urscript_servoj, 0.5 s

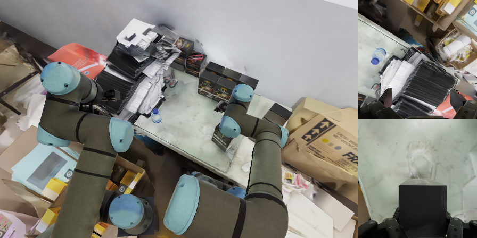R joints 62 -108 134 -116 -90 -247, 340 -241 133, 0 0 -100, 64 -76 0, 60. L joints 74 -126 113 -103 -82 -14, 370 279 409, 46 2 -89, -1 100 2, 87. Camera -103 23 1041, 50 -3 -86, -6 -100 0
servoj([1.0833, -1.8934, 2.3415, -2.0192, -1.5784, -4.3172]) # right
rq_move(81) # right
servoj([1.2833, -2.2053, 1.9676, -1.7937, -1.4310, -0.2450]) # left
rq_move(1) # left

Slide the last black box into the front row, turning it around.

servoj([1.0743, -1.8419, 2.3083, -2.0355, -1.5758, -4.1020]) # right
rq_move(83) # right
